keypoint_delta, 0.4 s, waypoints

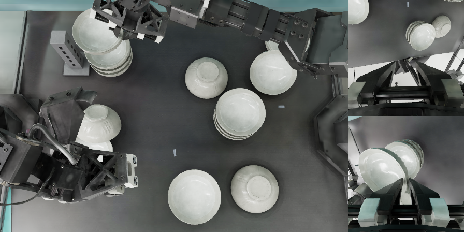R -125 626 362, -39 92 8, 90 40 -17, 9. L -106 534 27, 35 94 -7, 93 -34 12, 37. Camera 799, -1 96 26, 100 1 0

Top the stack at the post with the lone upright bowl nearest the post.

R500552499511505499495497502 L500500500504499501496502499
